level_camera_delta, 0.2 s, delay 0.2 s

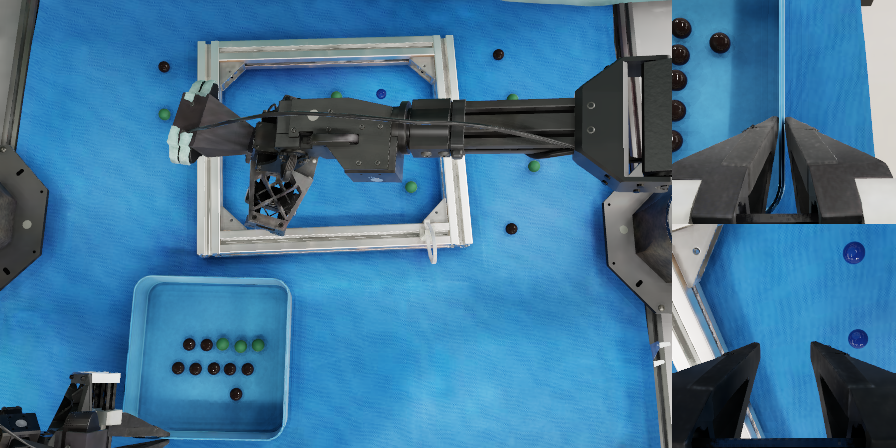R -52 717 211, -17 98 5, 24 0 97, 28. L -184 730 -96, 73 68 -1, -2 0 -100, 3. Camera 791, 3 98 21, 100 -3 0

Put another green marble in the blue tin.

R508509559500506502501 L500500500500500500497
